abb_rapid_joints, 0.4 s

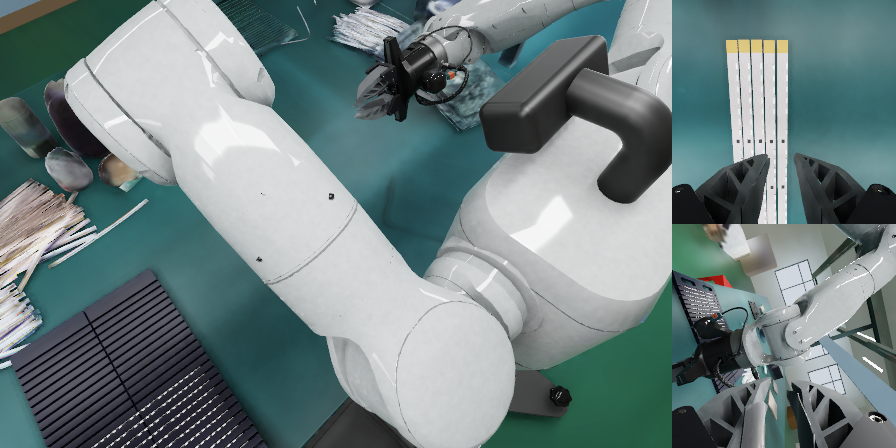R joints -140 24 108 -111 -18 -55 -40, 332 -84 305, 0 100 0, 34 0 94, 19. L joints 141 85 -109 -113 -7 -15 -21, 332 113 56, 0 0 -100, 1 100 0, 18. Camera -9 310 798, 36 -36 -86, -71 -71 0
T_ROB_R: MoveAbsJ [-140.0,24.2,108.2,-111.4,-17.7,-55.4,-40.2], vmax, fine, tool0;
T_ROB_R: g_MoveTo 18.9;
T_ROB_L: MoveAbsJ [141.4,84.9,-108.7,-112.5,-7.1,-14.6,-20.6], vmax, fine, tool0;
T_ROB_L: g_MoveTo 17.8;

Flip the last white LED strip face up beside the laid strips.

Stop;
